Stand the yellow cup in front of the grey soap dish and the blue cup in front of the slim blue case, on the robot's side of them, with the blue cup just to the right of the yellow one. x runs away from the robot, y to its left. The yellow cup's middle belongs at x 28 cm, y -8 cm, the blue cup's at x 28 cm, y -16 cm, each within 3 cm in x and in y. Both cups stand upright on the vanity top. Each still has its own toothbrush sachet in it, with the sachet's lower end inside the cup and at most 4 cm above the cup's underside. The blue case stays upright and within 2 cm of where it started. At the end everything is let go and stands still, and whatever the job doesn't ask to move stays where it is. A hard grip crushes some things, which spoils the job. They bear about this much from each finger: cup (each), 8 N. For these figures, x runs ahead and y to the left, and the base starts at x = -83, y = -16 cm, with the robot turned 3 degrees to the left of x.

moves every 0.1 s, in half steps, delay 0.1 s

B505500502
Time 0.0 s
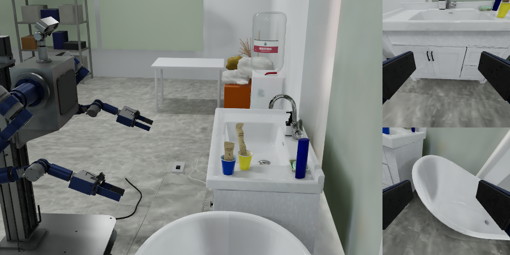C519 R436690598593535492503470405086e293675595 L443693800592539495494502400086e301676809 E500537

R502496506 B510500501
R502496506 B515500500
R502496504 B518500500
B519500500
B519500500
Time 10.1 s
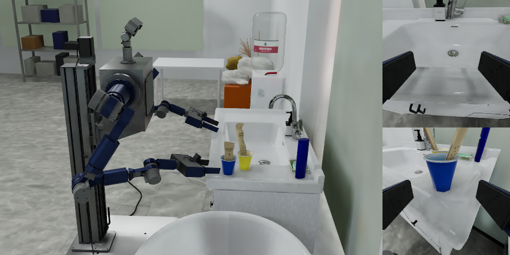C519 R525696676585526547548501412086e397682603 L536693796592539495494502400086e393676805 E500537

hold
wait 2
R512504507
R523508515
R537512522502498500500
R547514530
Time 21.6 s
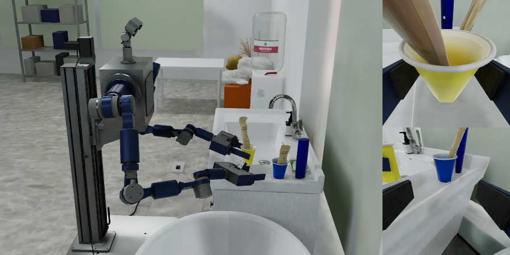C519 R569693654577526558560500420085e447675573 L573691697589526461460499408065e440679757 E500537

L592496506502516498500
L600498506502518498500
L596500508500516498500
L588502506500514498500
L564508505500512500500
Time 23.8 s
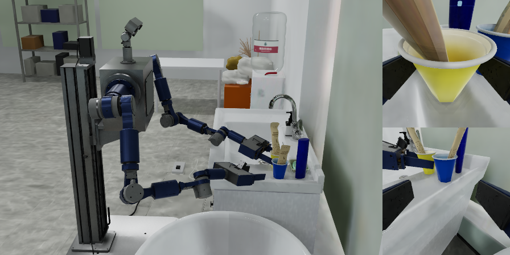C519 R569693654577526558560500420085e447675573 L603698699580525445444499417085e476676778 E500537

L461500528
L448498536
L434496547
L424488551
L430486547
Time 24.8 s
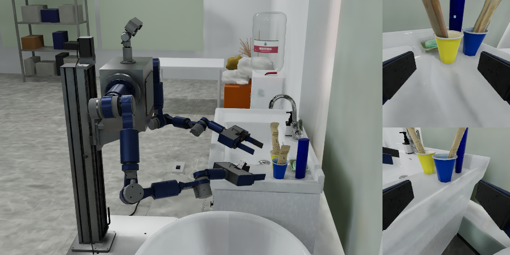C519 R569693654577526558560500420085e447675573 L579692716580525445444500417085e459685799 E500537

hold
hold
hold
hold
hold
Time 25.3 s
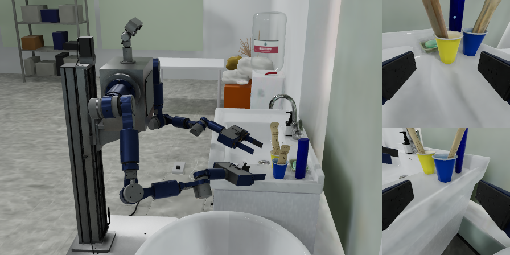C519 R569693654577526558560500420085e447675573 L579692716580525445444500417085e459685800 E500537

hold
hold
hold
hold
hold
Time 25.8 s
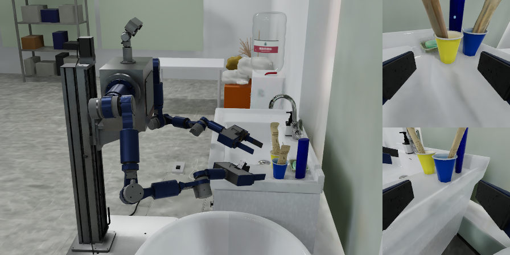C519 R569693654577526558560500420085e447675573 L579692716580525445444500417085e459685800 E500537

hold
hold
hold
hold
hold
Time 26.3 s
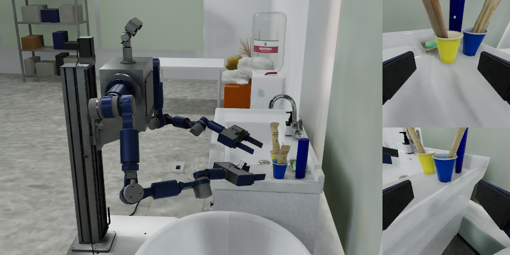C519 R569693654577526558560500420085e447675573 L579692716580525445444500417085e459685800 E500537

done
